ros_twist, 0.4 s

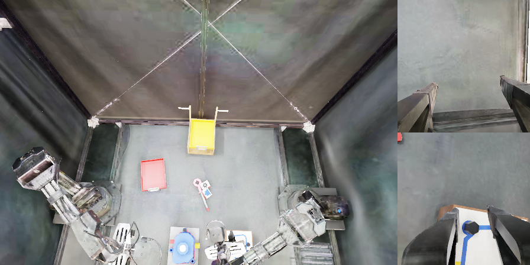R -123 -115 113, 66 -20 -73, 17 -90 40, 24. L -180 247 197, -1 -19 -98, -100 3 0, 57. Camera -167 16 1135, 44 0 -90, 2 -100 1

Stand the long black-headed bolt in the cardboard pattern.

right_twist: {linear: {x: 0.029, y: 0.068, z: 0.005}, angular: {x: -0.66, y: 1.04, z: 0.72}}
right_gripper: {position: 0.024}
left_twist: {linear: {x: 0.000, y: 0.000, z: 0.000}, angular: {x: 0.00, y: 0.00, z: 0.00}}
left_gripper: {position: 0.058}
